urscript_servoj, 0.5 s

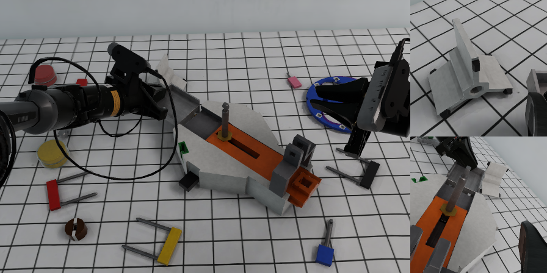R joints 0 100 -50 -72 -53 17, 412 -121 183, 55 79 -28, 81 -42 40, 15. L joints -6 127 -82 80 -28 -58, 558 145 69, 68 -55 -49, -64 -77 -3, 3. Camera 17 48 581, 64 1 -77, -1 -100 -2
servoj([-0.0024, 1.7393, -0.8679, -1.2611, -0.9204, 0.3021]) # right
rq_move(217) # right
servoj([-0.1069, 2.2164, -1.4236, 1.4025, -0.4833, -1.0065]) # left
rq_move(247) # left

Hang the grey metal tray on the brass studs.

servoj([-0.1131, 2.2269, -1.4616, 1.5436, -0.4880, -1.1366]) # left
rq_move(255) # left
